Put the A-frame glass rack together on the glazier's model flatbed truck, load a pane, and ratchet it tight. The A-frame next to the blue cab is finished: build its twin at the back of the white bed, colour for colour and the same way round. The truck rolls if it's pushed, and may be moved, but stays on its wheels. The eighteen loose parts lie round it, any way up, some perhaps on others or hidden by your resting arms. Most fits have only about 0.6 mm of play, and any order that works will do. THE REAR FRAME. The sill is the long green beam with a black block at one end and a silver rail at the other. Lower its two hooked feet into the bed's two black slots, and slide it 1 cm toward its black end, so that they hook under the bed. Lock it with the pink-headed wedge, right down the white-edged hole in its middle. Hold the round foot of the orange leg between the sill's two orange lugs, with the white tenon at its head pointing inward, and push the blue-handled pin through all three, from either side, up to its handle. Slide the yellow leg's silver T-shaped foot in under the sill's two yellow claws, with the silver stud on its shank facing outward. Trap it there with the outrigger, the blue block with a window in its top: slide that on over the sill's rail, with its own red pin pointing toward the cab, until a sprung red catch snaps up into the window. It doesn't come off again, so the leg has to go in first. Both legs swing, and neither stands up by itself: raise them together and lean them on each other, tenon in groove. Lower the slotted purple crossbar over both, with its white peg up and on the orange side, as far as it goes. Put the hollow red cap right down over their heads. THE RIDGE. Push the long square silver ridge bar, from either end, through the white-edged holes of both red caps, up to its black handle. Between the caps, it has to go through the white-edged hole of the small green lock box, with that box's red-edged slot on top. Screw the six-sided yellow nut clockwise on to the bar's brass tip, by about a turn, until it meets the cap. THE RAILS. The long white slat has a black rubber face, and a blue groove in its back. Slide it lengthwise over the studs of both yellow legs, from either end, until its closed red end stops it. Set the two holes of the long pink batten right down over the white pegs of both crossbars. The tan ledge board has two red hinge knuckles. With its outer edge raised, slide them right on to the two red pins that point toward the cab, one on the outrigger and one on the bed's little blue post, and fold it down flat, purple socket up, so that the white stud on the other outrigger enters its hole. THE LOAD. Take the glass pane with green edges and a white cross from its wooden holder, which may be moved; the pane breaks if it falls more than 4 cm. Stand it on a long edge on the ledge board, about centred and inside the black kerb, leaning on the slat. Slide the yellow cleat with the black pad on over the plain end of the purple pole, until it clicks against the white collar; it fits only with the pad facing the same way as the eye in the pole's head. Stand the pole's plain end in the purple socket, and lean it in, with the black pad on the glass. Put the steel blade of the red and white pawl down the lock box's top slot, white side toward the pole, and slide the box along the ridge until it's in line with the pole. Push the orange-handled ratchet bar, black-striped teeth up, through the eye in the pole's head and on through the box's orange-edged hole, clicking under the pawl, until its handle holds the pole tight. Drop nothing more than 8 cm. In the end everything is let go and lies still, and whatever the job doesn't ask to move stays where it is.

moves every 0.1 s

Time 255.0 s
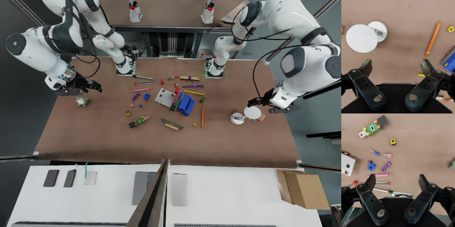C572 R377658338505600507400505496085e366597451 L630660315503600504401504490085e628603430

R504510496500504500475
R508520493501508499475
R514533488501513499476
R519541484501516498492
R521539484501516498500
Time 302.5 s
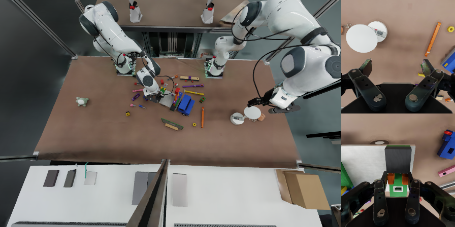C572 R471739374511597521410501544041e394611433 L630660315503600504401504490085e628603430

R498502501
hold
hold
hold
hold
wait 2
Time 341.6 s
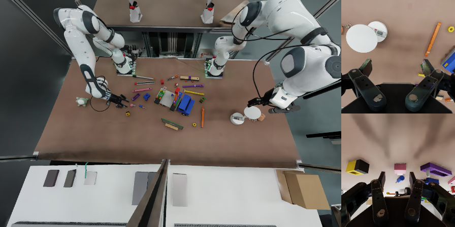C572 R392758360570571489515501599050e365609425 L630660315503600504401504490085e628603430

R500499504
R500500503
hold
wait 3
R503504499
R507508498
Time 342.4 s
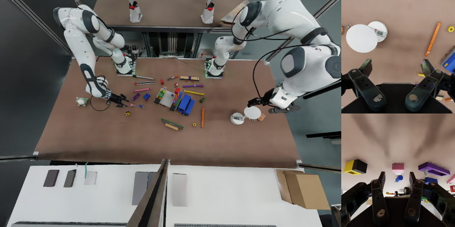C572 R392758361570571489515501599050e365609426 L630660315503600504401504490085e628603430

R510511498
R511513498
R511515499
R509517498
R507518498
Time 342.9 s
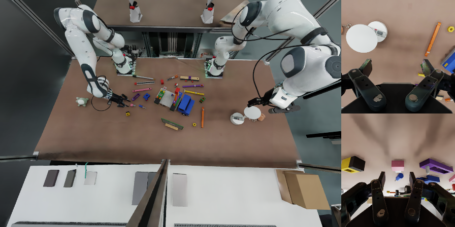C572 R395757360571570488517500599050e366609426 L630660315503600504401504490085e628603430

R505520498
R505521497
R505521497500498502500
R504520496500498503500
R502519495500498503500
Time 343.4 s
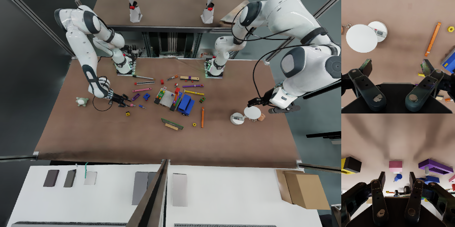C572 R397759361571569489516500599050e366610425 L630660315503600504401504490085e628603430

R501518494500498503500
R501517494
R500517494
R501516494
R501512494
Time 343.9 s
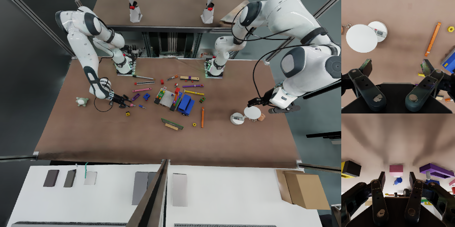C572 R397762361570571490515500599050e367611423 L630660315503600504401504490085e628603430

R500508496
R500503497
hold
R499496500
R499495501
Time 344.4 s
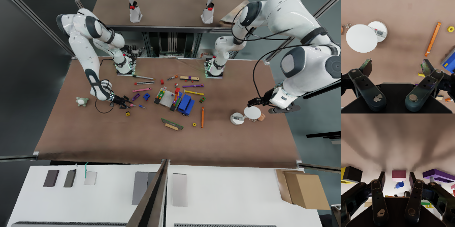C572 R397764359569571490514500599050e367613420 L630660315503600504401504490085e628603430

R499495501
R500495502
R500495502
R500495502
R500495502
R500495502
R500496502
R499497503
R499498504
R499499504
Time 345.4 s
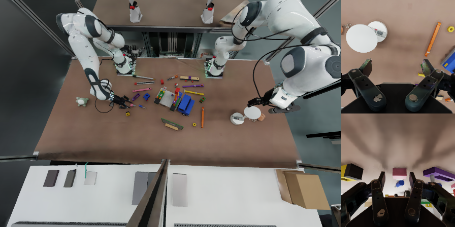C572 R397763359570571490514500599050e367613421 L630660315503600504401504490085e628603430

R499500503
hold
hold
hold
hold
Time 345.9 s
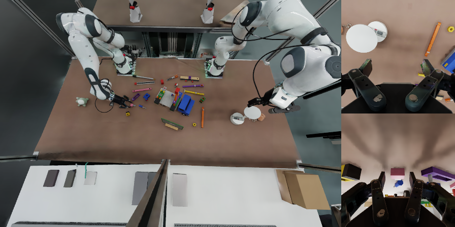C572 R397763360570571490514500599050e367612422 L630660315503600504401504490085e628603430

R499500499500501500460
R499500499500501500460
R500500499500500499460
R500500500500500499468
R500500500500500499473
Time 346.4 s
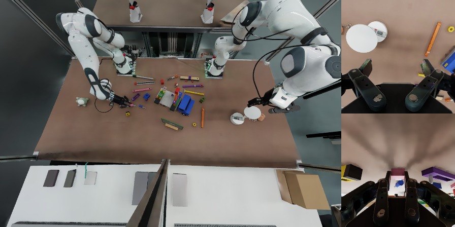C572 R397763360569571489515500599028e367612422 L630660315503600504401504490085e628603430

R501500500500500499473
R501500500500500499473
hold
hold
hold
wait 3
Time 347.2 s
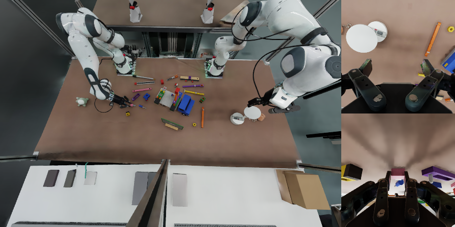C572 R397763360570571489515500599028e367612422 L630660315503600504401504490085e628603430

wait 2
R500490500
R500478500
R506464502498498504490
R511453505496497507490
R517451510494495514490
R522454513491493519490
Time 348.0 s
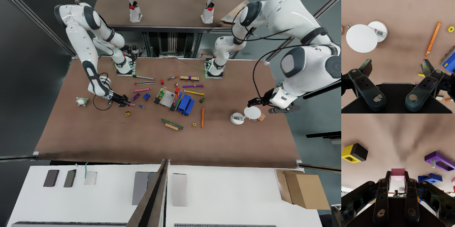C572 R399754358568572486514506599028e367607429 L630660315503600504401504490085e628603430

R526458516490491523490
R527461517489490524490
R527463516489489523490
R526464513488489523490
R525464511488488522490
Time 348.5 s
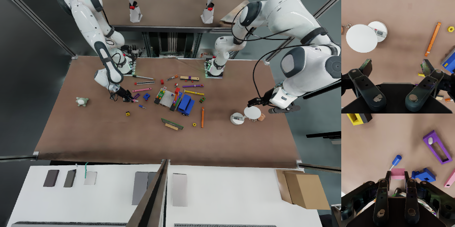C572 R409741363549586483496521598028e372598449 L630660315503600504401504490085e628603430

R526464509488488521490
R528462509488488521490
R529461508487488520490
R531459508487487519490
R531458507487487519490
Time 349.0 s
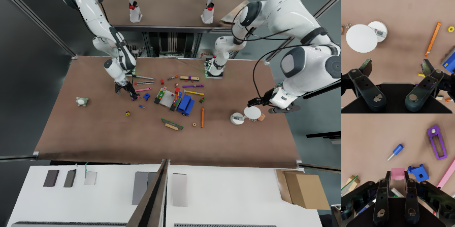C572 R421730367525595479469528591028e372595463 L630660315503600504401504490085e628603430

R529459505487486519490
R529460505488486519490
R532464506489486519490
R537465504489486519490
R543470502490486520490
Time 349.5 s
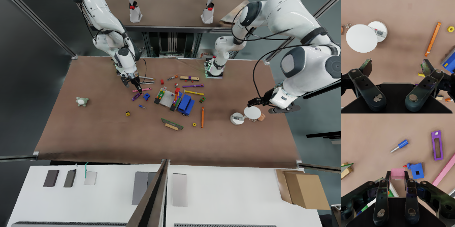C572 R432720373506596472444527578028e375595474 L630660315503600504401504490085e628603430

R546475501490486520490
R549483500490487520490
R551490499491487519490
R554499499492487518490
R558506498494486517490
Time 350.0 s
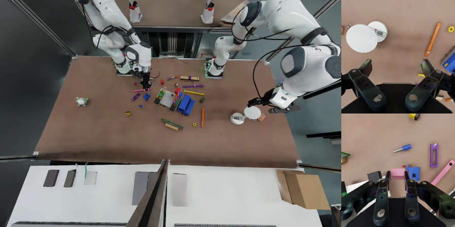C572 R443717378482590460424513563028e380596473 L630660315503600504401504490085e628603430

R555508495496489513490
R552509493498492508490
R548508492499493506490
R545507493499494505490
R545507496498494506490
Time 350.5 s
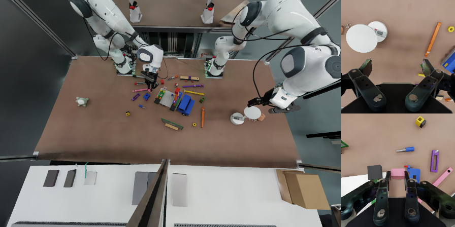C572 R452720378470584456416498554028e383599454 L630660315503600504401504490085e628603430

R545506498497495506490
R545506499496495506490
R545506498496495506490
R543507497496495506490
R542509496496495506490
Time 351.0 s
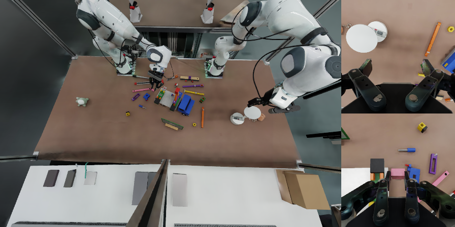C572 R459722381462579452413487548028e388604442 L630660315503600504401504490085e628603430

R542510495496496506490
R541510495496496507490
R541511495496496506490
R541512495496496506490
R540513495496496506490
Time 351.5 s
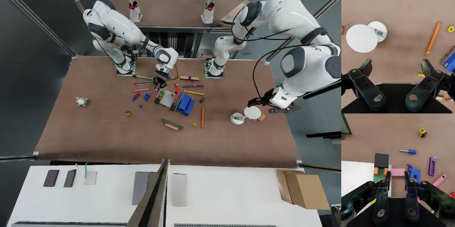C572 R466725382453572448414475544028e398612433 L630660315503600504401504490085e628603430

R539513495496496506490
R536515494497497503490
R533516494497498500490
R529515492497498498490
R526512491497498498490
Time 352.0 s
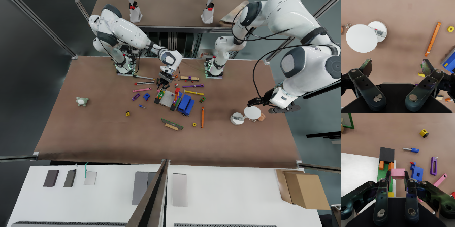C572 R471730383450568447415469542028e405619430 L630660315503600504401504490085e628603430

R524508492497499497490
R523507492497499497490
R523508493496499497490
R522509493496499497490
R521510493496498497490
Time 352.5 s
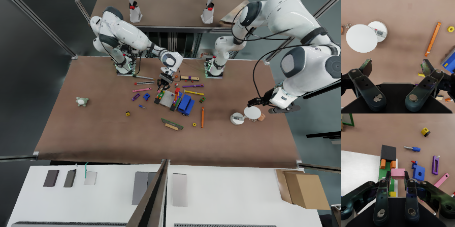C572 R471732383449568448415469542028e406621428 L630660315503600504401504490085e628603430

R521508493496499496490
R521506493496499496490
R521504493496499496490
R522503493496499496490
R522503493496499496490
